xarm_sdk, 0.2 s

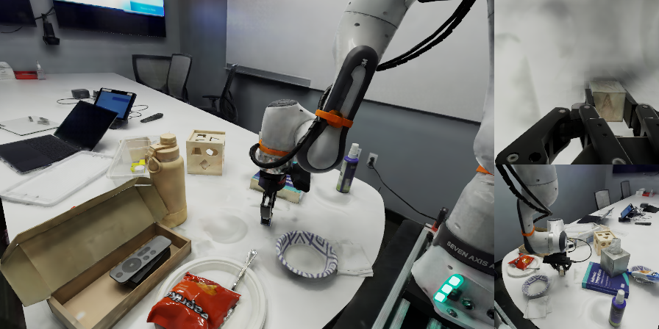R 425 90 23, 0 0 -100, -50 87 0, 31. Camera 71 564 489, 62 -65 -45, -70 -72 7
arm.set_servo_cartesian([424.9, 90.1, 23.3, -179.8, -0.1, -149.9])
arm.set_gripper_position(295)

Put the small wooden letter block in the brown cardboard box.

arm.set_servo_cartesian([424.8, 93.2, 41.1, -179.9, -0.2, -150.0])
arm.set_gripper_position(0)
